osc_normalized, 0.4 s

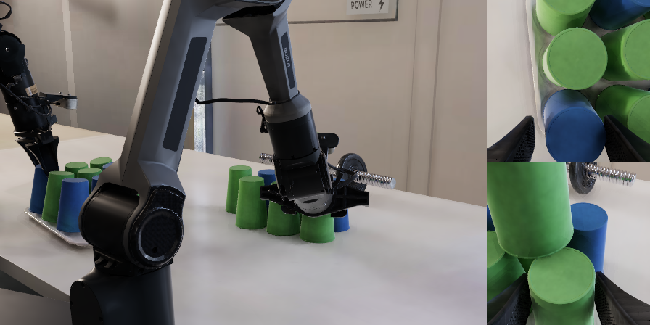R 429 -214 60, 78 45 -43, 50 -87 0, 49. L 193 234 93, 24 -5 -97, -20 -98 0, 53. Camera -298 -728 321, 71 67 -21, 68 -73 0

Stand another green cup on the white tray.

[0.000, 0.000, 0.000, 0.000, 0.000, 0.000, 0.10, 0.425, -0.411, 0.186, -0.017, -0.046, -0.206, -0.19]
